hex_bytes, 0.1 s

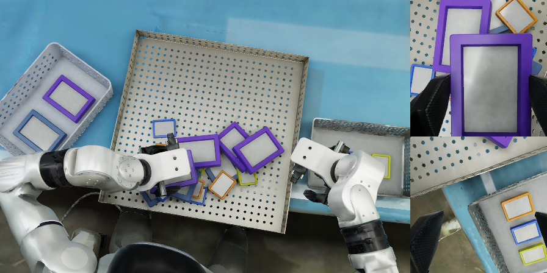R 223 855 91, -15 98 9, 49 0 87, 85. L -60 870 101, 49 86 13, 20 4 -98, 65. Camera 966, 0 98 19, 100 0 0

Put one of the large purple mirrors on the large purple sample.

8008008008008008000008037FC802800800800649
